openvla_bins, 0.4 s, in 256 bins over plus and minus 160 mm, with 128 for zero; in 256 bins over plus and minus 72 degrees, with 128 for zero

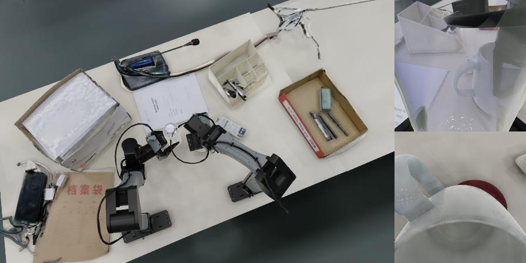R 24 28 1272, -11 2 99, 96 -25 11, 92. L -100 24 1239, 81 -49 34, 57 80 -20, 58. Camera 1331, 0 -23 -97

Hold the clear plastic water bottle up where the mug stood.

128 128 128 127 128 128 189 128 128 128 128 128 128 98
